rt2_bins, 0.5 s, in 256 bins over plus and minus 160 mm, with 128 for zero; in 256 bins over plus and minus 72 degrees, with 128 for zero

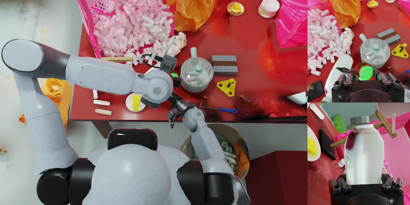R 520 -38 98, 76 64 -6, 29 -26 92, 79. L 418 -118 310, 53 -25 -81, -43 -90 0, 42. Camera -39 -33 1208, 36 -1 -93, 0 -100 1

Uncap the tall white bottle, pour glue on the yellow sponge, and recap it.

0 105 126 156 164 168 135 146 128 128 128 128 128 128 255
